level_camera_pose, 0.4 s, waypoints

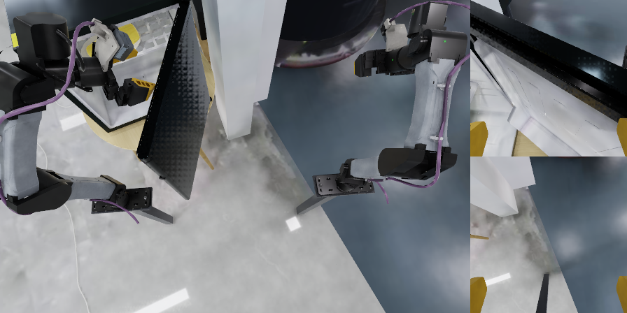R 405 659 502, -6 88 48, 100 1 10, 93. L -214 508 383, 75 50 44, 49 3 -87, 92. Camera 978, -1 95 33, 100 1 0
R601665376494588548600501510093 L446627346575550544549503413092

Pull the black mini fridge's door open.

L443617343583533544547501412093
